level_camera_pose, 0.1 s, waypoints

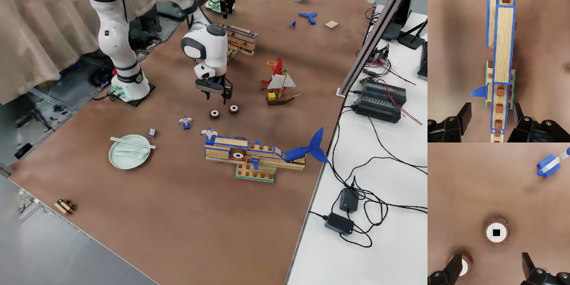R 5 806 804, 0 100 0, -93 0 38, 80. L 71 656 1315, 3 100 -2, -47 0 -88, 59. Camera 901, -1 82 57, 100 1 0
R501701451500600500407500538080 L518664579503600498453500412059

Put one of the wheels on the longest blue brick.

R501702451500600500407500537080 L516665577500600500448500414059
